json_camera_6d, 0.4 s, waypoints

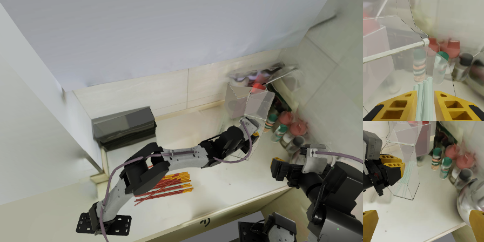R 350 128 636, 5 -39 92, 100 6 -2, 94. L 289 43 823, 79 -35 50, 59 64 -49, 16. Camera 875, 0 -56 -83
{"right": {"position": [0.350, 0.128, 0.636], "rotation": [0.048, -0.920, -0.390, 0.998, 0.062, -0.024], "gripper": 0.094}, "left": {"position": [0.289, 0.043, 0.823], "rotation": [0.148, -0.684, -0.714, 0.590, 0.641, -0.491], "gripper": 0.016}}

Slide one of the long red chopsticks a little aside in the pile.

{"right": {"position": [0.350, 0.128, 0.636], "rotation": [0.048, -0.920, -0.389, 0.998, 0.062, -0.024], "gripper": 0.094}, "left": {"position": [0.205, 0.061, 0.771], "rotation": [0.208, -0.698, -0.685, 0.587, 0.650, -0.483], "gripper": 0.016}}
